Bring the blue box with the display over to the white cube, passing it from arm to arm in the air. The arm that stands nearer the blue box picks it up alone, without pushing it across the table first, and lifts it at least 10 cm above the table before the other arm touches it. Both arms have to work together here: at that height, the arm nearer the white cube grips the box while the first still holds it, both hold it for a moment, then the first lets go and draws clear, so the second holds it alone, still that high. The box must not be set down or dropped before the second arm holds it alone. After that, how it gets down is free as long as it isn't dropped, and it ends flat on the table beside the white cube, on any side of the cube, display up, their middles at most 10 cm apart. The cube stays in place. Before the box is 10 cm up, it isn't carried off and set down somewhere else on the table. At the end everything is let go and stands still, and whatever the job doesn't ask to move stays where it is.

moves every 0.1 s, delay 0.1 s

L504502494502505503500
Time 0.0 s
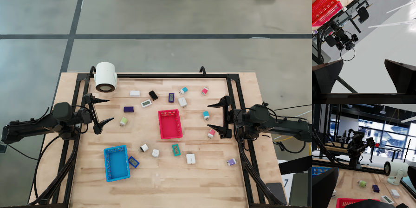C565 R554702335401485504507481598080 L448710345597496526477442578080

L509504489504511507500
L514506480506519512500
L518510475507524515500
L520511471509528516500
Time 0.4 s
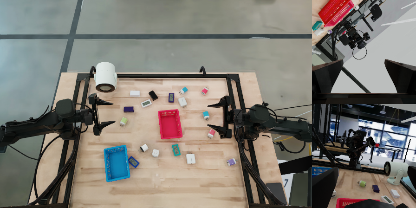C565 R554702335401485504507481598080 L453712338599510503504435576080

L520512471509529517500
L520513471509529518500
L519515472509528518500
L519517471510528518495
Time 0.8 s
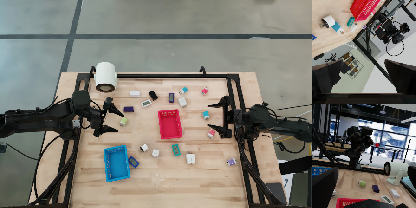C565 R554702335401485504507481598080 L461718327587536468548434558080

L518516472509528518495
L518517473509529518495
L517518473509529518500
L515520474509529518500
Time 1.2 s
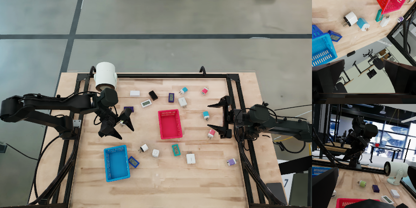C565 R554702335401485504507481598080 L468725316557560444581446523074

L514521475509529517500
L513523476510529517500
L513524477510528517500
L510528480510528518500
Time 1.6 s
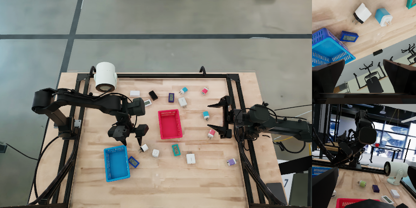C565 R554702335401485504507481598080 L474734306515576437593467482074

L508529482509528518500
L504530486509527518495
L502530490508526516495
L500524495506520512500
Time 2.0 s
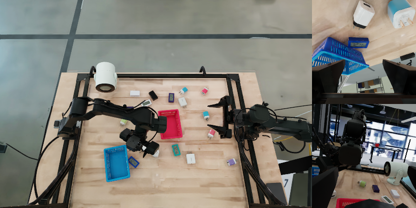C565 R554702335401485504507481598080 L477746300474581448584493446070

L499517498505514509500
L499509500503506505500
L500504500
hold
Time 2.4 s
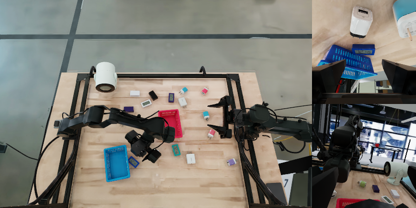C565 R554702335401485504507481598080 L476750300461581456576501436069

hold
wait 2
L497508497498500500500
L494516495497501501500
L491521493497501502500
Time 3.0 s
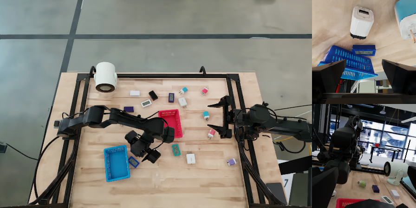C565 R554702335401485504507481598080 L475753299461580454577500436069

L493520493497500501500
L494517494
L495515495
L497510497
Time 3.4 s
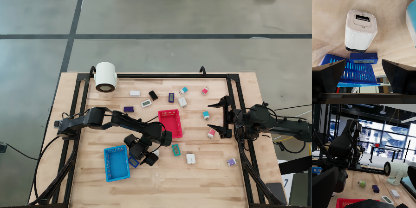C565 R554702335401485504507481598080 L472760297460578452576499435069

L497507498
L499504499500500500460
L499502500500500500460
L500500500500500500460
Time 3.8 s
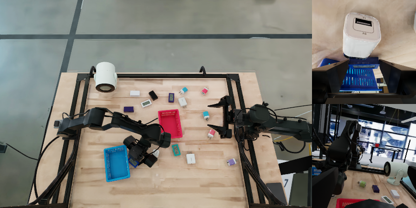C565 R554702335401485504507481598080 L472762296460578452576499435057

L500501501500500500460
L500501501500500501460
hold
hold
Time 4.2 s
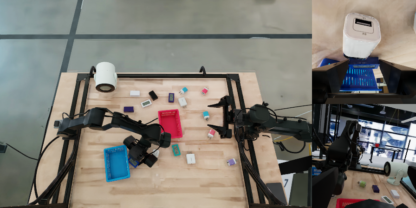C565 R554702335401485504507481598080 L472762296460578452576500435057

hold
hold
L502495503
L505489505
L509479509503500497490
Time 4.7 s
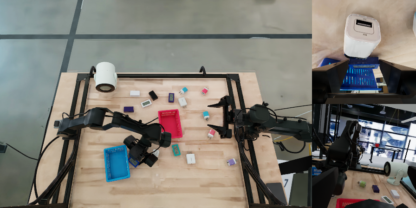C565 R554702335401485504507481598080 L473760297459578452576500435057

L511473512505501495490
L512471511505492496490
L511473509503483497490
L510477506501472499490
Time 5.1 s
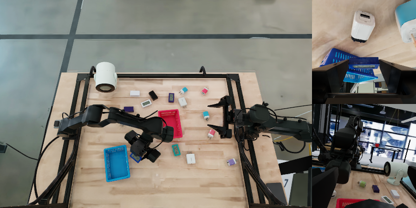C565 R554702335401485504507481598080 L477750301468582453583500444057

L509480504500466500490
L509481503499463501490
L509480503498463500490
L510480502497464500490
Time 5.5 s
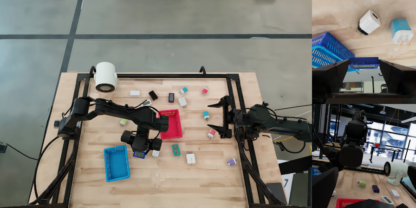C565 R554702335401485504507481598080 L480742303493582444599501489057

L510481500495464500490
R493504491499500494500 L511481500495464499490
R485507482497500489500 L512481500496463499490
R475511470495501481500 L513481498497464499490
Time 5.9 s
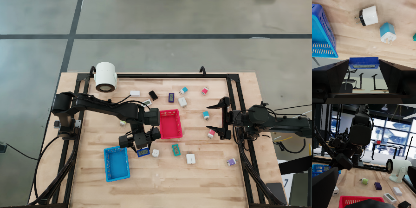C565 R551704331400493504505481598080 L485735303523580444592501539057

R469514463494502477500 L513483498498463499490
R464516459493502474500 L514484498499463499490
R462517459493501473500 L514484498500463500490
R459518460492501472500 L515486496500463500490
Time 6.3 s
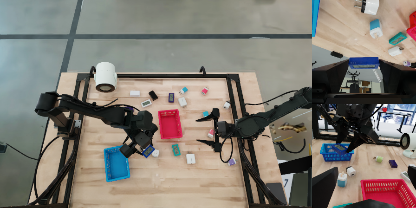C565 R537712316405530505502488599080 L490729302547580463561501579057

R458518463492501472500 L517487496500463500490
R456517468493501474500 L517489496500465500490
R455517473493501476500 L517491496499467500490
R463512483496500486500 L513495498500475500490
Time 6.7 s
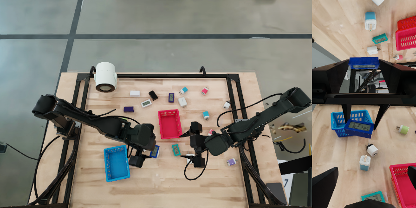C565 R520720302422563502500497600080 L497725300559580490517499599057

R472509493499500495500 L510497499500482499490
R486504498 L504499500500492500490
R495500499
hold
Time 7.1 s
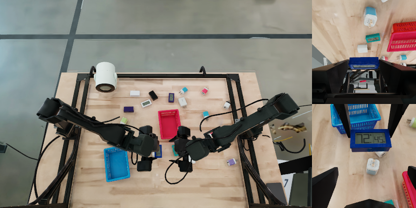C565 R513722300425567502500498600080 L499725300560580500501499600057

hold
hold
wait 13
R492501500499500503500
R484502501499499505500
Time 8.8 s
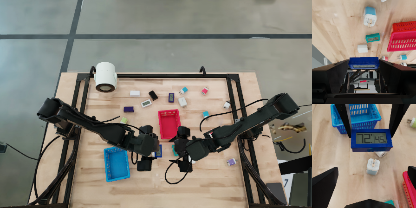C565 R512722300425566501501499600080 L499725300560580500501499600057

R480504501499499505500
R479504501500499504500
R482503501
R487502500
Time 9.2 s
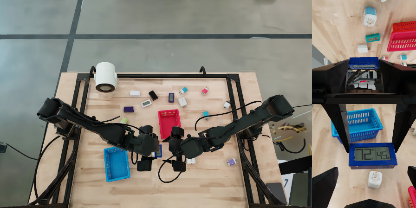C565 R504724300421561500499500600080 L499725300560580500501499600057

R493501501500500500460
R498501500500500500460
R500500499500500500460
R500500499500500500460
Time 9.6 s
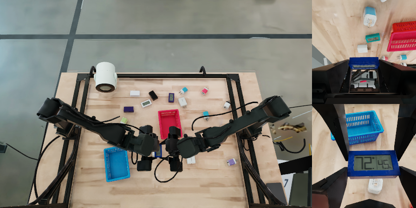C565 R503724300421561500499500600058 L499725300560580500501499600057

R499500501500500500460
R499500500500500500460
hold
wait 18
L500501501500499500523
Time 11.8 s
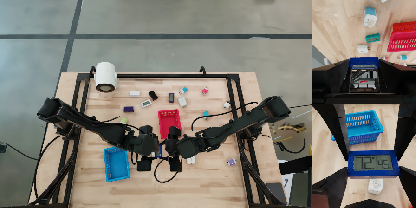C565 R503725300421561500499500600058 L499725300559580500501499600057

L500501501501500500523
L500500499500500500520
L499500500
L490499500
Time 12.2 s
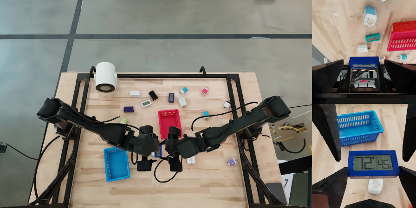C565 R503724300421561500500500600058 L499725300560580500501499600079

L480499501
L465495500
L454492502
R511499500 L449489501
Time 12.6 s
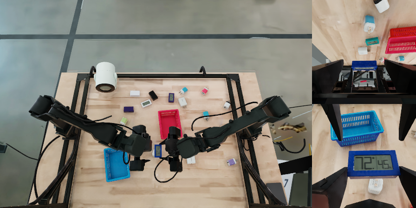C565 R503724300421561500500500600058 L487722300560580500501499600079

R523500499 L449489501
R539503499501499499490 L460491500
R549503499501499498490 L471493501
R558506499 L486496501
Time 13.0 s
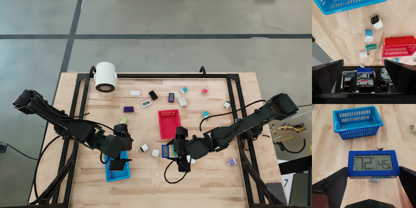C565 R516724300422562499498499600058 L471718300560580500501499600079

R562508497500499498490 L495499500
R562514498500499498490
R561518498500498497490
R555528499501499497490
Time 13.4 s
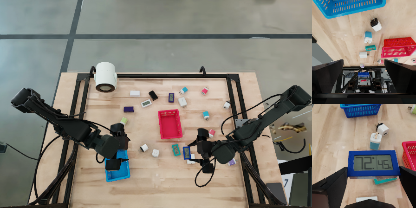C565 R541728299423564497496499600058 L469718300560580500501499600079

R551535499501499498490
R538542500501499498490
R527545500
R515543500
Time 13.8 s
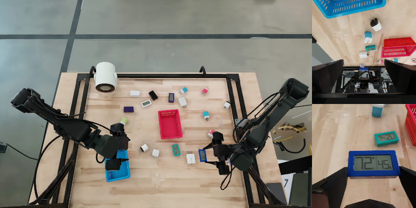C565 R557744299425566497494498600058 L469718300560580500501499600079

R509541500
R503532501
R501527501
R500520501
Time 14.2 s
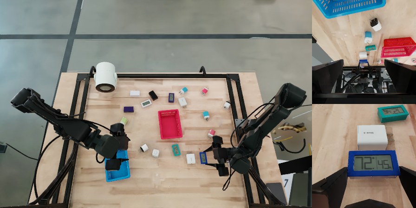C565 R560757299425566497494498600058 L469718300560580500501499600079

R500514500
R501507501
R501503501
R501502501
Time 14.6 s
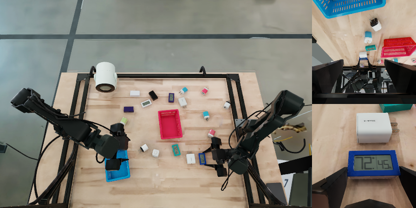C565 R560761298425566497494498600058 L469718300560580500501499600079

hold
hold
hold
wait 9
R500500500499500499519
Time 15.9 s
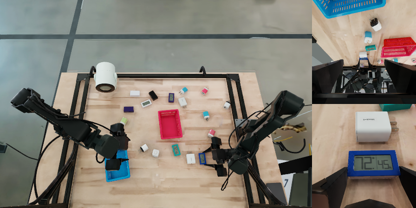C565 R560761299425566497494498600058 L469718300560580500501499600079

R500500500498500499519
R500500500498500499516
hold
R500493500
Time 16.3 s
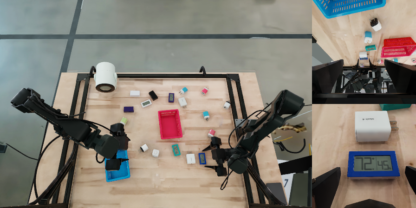C565 R560761299425566496494499600075 L469718300560580500501499600079

R500487500
R503475501
R505467502
R510464507
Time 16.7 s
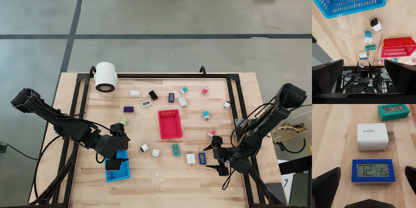C565 R561752299426567496494499600075 L469718300560580500501499600079

R513463509
R513471508
R511479506
R506491504
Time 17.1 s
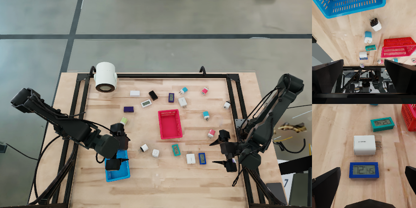C565 R566740302425566496494499600075 L469718300560580500501499600079

R502497501
hold
hold
hold
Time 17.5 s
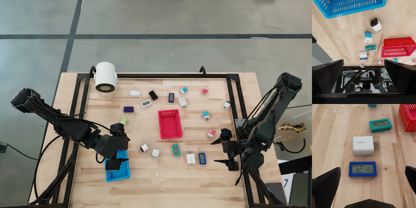C565 R566740302425566496494500600075 L469718300560580500501499600079

hold
hold
hold
hold
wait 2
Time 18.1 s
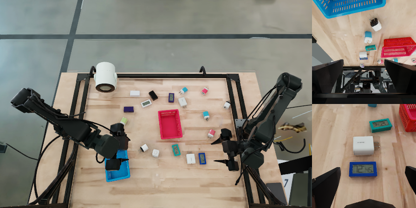C565 R566739302425566496494500600075 L469718300560580500501499600079

hold
hold
hold
hold
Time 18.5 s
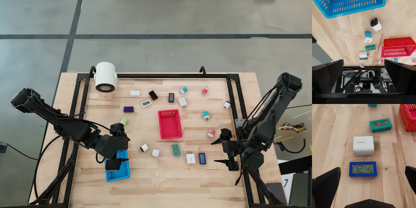C565 R566739302425567496494500600075 L469718300560580500501499600079

done
